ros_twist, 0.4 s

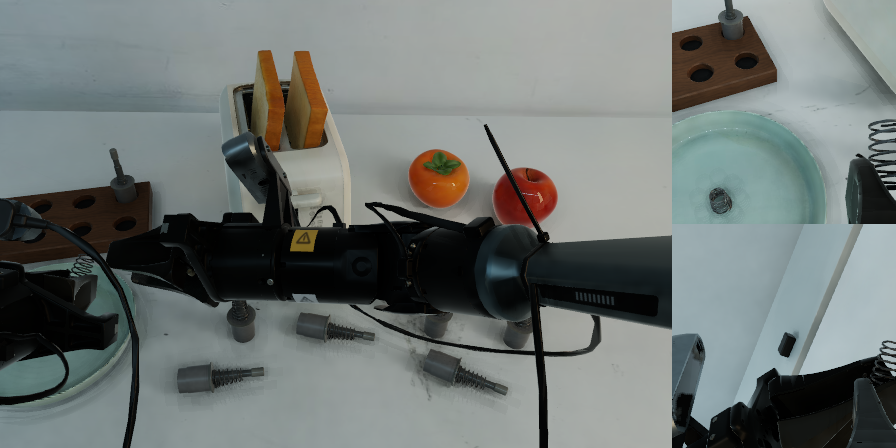R 333 180 175, 17 97 -17, 40 -23 -89, 29. L 323 234 153, 83 -15 -54, -18 -98 0, 17. Camera 19 29 507, 73 -2 -68, -1 -100 2

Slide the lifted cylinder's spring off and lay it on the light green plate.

right_twist: {linear: {x: -0.010, y: -0.034, z: 0.007}, angular: {x: -0.05, y: -0.23, z: 0.00}}
right_gripper: {position: 0.030}
left_twist: {linear: {x: 0.045, y: 0.098, z: -0.091}, angular: {x: 0.04, y: 0.44, z: 0.31}}
left_gripper: {position: 0.002}
